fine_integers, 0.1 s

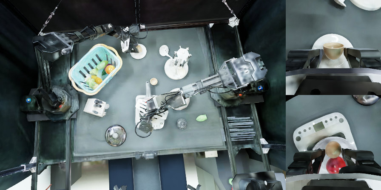R -101 -12 87, -5 17 -98, 47 88 13, 35. L 287 18 35, -15 -67 -73, -99 5 16, 38. Camera -213 21 964, 23 -1 -97, -8 -100 -1
-10063,-1218,8692,-7266,-29544,-2320,3515,28736,1770,3536,17398,-17213,5145,3830

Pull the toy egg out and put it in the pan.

-10187,-1216,8363,-7175,-29626,-2267,0,28340,1681,3793,17300,-17288,5125,0
